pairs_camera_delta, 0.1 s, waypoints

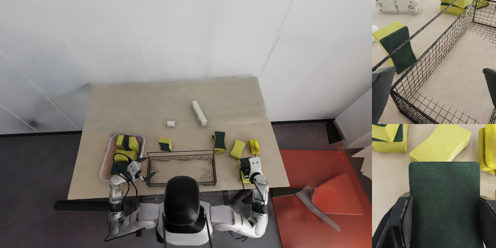R 317 211 1044, -13 -33 94, 98 -17 7, 50. L -180 208 998, 76 -32 56, 57 74 -35, 81. Camera 1110, -2 -50 -86

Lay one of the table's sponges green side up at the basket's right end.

R: position x=-32 y=-17 z=-14 rotation rx=+6.3 ry=-5.5 rz=-5.6 grip=-16
